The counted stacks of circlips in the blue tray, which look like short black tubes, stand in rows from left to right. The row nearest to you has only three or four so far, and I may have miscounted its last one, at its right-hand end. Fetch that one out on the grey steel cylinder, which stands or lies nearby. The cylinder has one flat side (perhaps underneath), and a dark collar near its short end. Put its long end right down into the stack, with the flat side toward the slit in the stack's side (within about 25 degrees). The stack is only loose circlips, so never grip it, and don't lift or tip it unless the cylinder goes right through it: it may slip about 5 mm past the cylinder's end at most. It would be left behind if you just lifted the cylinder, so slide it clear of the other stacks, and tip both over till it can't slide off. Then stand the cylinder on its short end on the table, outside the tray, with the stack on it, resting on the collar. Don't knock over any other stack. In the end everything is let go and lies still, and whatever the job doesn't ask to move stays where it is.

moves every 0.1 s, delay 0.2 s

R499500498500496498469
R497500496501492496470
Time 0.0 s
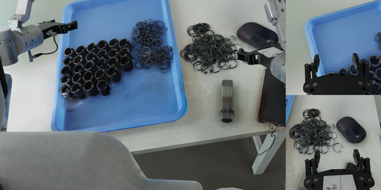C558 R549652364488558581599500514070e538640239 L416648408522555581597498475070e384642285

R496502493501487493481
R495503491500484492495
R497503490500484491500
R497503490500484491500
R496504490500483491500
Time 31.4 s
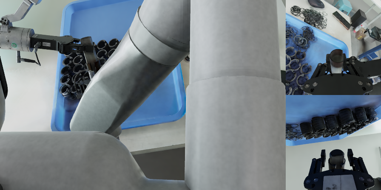C558 R445652356472560575404487475046e516554319 L446634367594534498518446418023e348611298

hold
R502495495
R504491490
R505487485e516500498
R506486484e520502498
R505490484 L495492506
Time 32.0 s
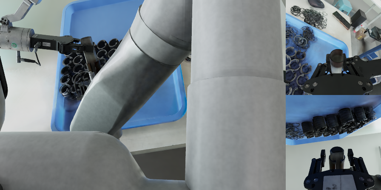C558 R446649353472560575404487475047e517553319 L446634367594534498518446418023e348611298

R503491486 L490484512
R501493493 L477485511505497501490
R500497498e508506500 L468489506509495502490
Re509508501 L468493502508495502490
R500502498 L469497497508495502490
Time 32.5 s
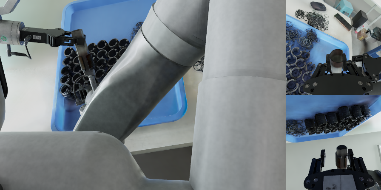C558 R448645348472560575404487475047e522553318 L440629370594534502520449416023e346608297

L466501494510494502490
L468503494509494502490
L469506492508494503490
L468508491509494503490
Re505505500 L468510491508495503490
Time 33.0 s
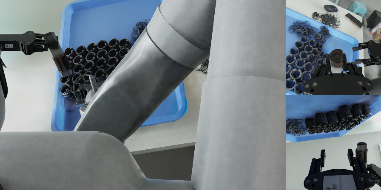C558 R449645348472560575404487475047e524555318 L424628369592535517530465412023e335599284

Re506505500 L468513490508495503490
L467514490509494503490
L468516489507495503490
L470519487507495503490
L470521488508494503490
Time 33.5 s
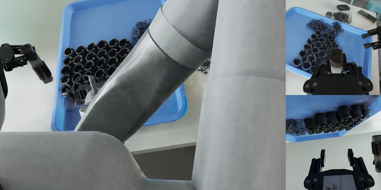C558 R448645347472560575404487475047e525556318 L408631365588533533540482410023e328581272

L472521487506495504490
L475523489505496503490
L479522492504497502490
L482520494503497501490
L486515496503498500490
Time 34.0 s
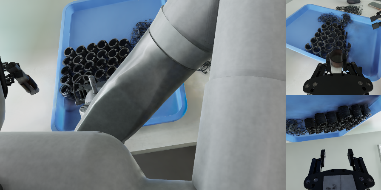C558 R448645347472560575404487475047e525556318 L394640360584532545548496413023e328568271

L490511497
L494510499
L496509500
L497509499
L497508500
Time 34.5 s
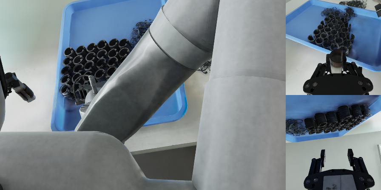C558 R448645347472560575404487475047e525556318 L389647358582531548550499414023e328571271

L498507500
L498507500
L498507500
L498504500
hold
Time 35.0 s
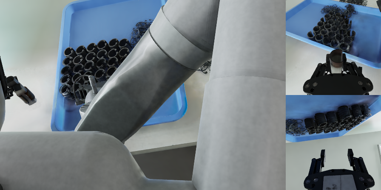C558 R448645347472560575404487475047e525556318 L388651358582531548550499414023e327574271

hold
hold
L500504501499500500490
L500507501
L500507503498500499490
L499504503
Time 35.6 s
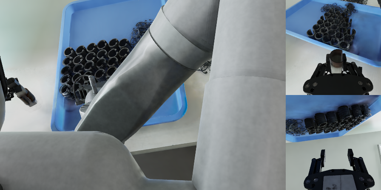C558 R448645347472560575404487475047e525556318 L387653358582531547550498414023e327576271

L499503503
L500504502
L501505501
L500504501
L499502501
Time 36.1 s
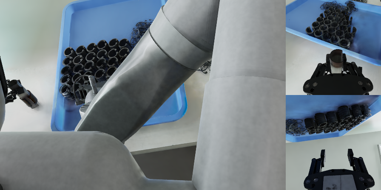C558 R448645347472560575404487475047e525556318 L387655358583531547550496414023e328580270

hold
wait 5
L500503500
L500505500
L499504499
L499504499
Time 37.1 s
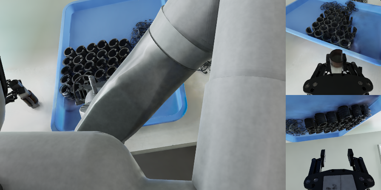C558 R448645347472560575404487475047e525556318 L387656359583530547550497414023e328581270

L498504498
L498504498
L498504498
L498504498
L498504498
L498504498
L498504498
L498504498
L498504498
L498504498
L498504498
L498503498
L498502498
L499502498499500501532
L499502498499500501532
L500501498499500500526
L501499499500500499508
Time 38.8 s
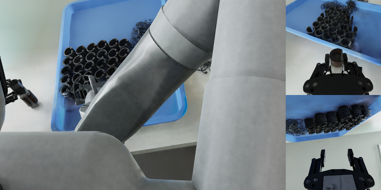C558 R448645347472560575404487475047e525556318 L387656359583531547550497414036e328581270

L502499500
hold
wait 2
L495496497
L489494494
L482491490
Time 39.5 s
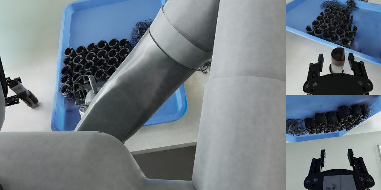C558 R448645347472560575404487475047e525556318 L387656359583531547550496414053e328580270

L478487488
L478484487
L479483487
L483486490
L487490492
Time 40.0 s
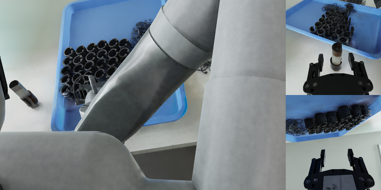C558 R448645347472560575404487475047e525556318 L378649354583530547551496414053e328570271

L494495495
L498499498
hold
hold
hold
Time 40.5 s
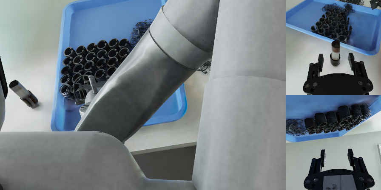C558 R448645347472560575404487475047e525556318 L374645351583531547550496414053e328563271

hold
hold
hold
hold
hold
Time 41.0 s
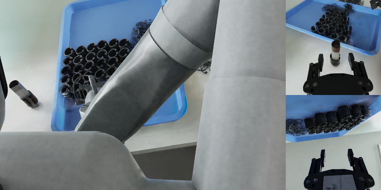C558 R448645347472560575404487475047e525556318 L374645351583531547550496414053e328563271

hold
hold
hold
hold
hold
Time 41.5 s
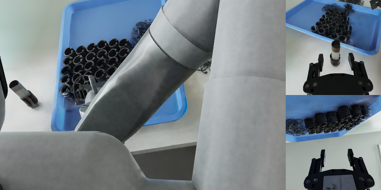C558 R448645347472560575404487475047e525556318 L374645351583531547550496414053e328563271

done
